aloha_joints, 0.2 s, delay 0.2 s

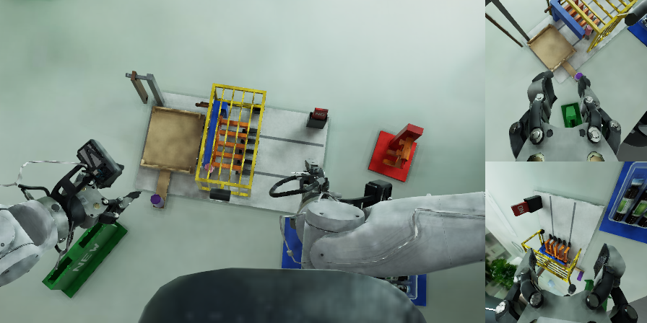R joints 14 -55 -34 -128 141 -19 -69, 347 -114 134, 46 -1 -89, -88 5 -46, 105. L joints 38 -6 -9 -122 29 -4 -12, 355 217 143, 49 -56 -67, -76 -66 0, 40. Camera 183 5 1028, 24 0 -97, 0 -100 0
[0.667, -0.106, -0.149, -2.134, 0.503, -0.075, -0.212, 0.33, 0.247, -0.956, -0.590, -2.231, 2.460, -0.340, -1.210, 0.88]

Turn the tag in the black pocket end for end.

[0.667, -0.106, -0.149, -2.134, 0.503, -0.075, -0.212, 0.33, -0.037, -0.852, -0.413, -2.148, 2.379, -0.966, -1.072, 0.89]
